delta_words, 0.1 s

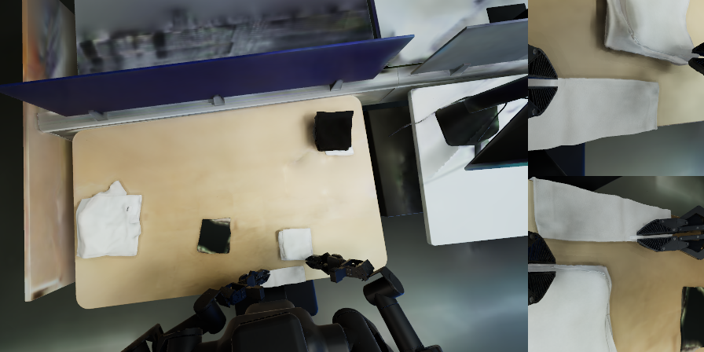R 202 1070 -289, -74 67 -7, -9 0 100, 9. L 5 1109 -365, 64 76 10, 15 0 -99, 9. Camera 1131, -1 100 10, 100 1 0

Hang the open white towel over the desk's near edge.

R left 13 near 2 ccw 2 close 9 L close 9
